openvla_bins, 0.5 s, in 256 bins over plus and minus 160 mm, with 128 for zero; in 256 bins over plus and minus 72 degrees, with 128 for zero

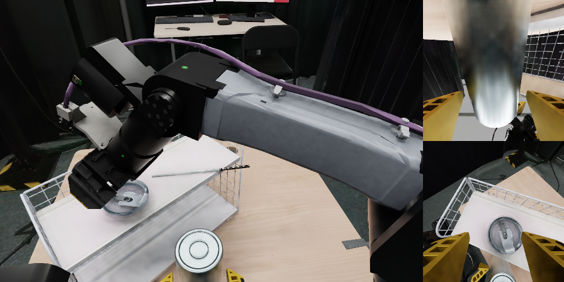R -169 56 430, -59 45 67, 42 -53 73, 73. L -20 245 472, -10 -55 83, -99 3 -10, 93. Camera 595, -1 -80 -60

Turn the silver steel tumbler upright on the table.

132 119 131 128 129 127 254 128 128 127 128 128 128 255
